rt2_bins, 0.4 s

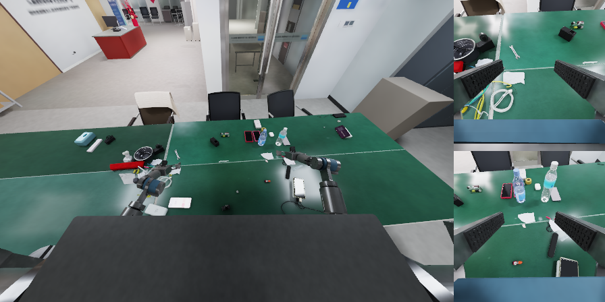R 626 -417 277, 72 -2 -69, -3 -100 -1, 92. L 566 393 224, 73 1 -68, 0 -100 -1, 93. Base. Camera 56 -2 1020, 62 0 -79, -1 -100 0

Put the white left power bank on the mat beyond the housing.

0 128 128 106 128 128 128 3 128 128 106 128 128 128 2 128 128 128
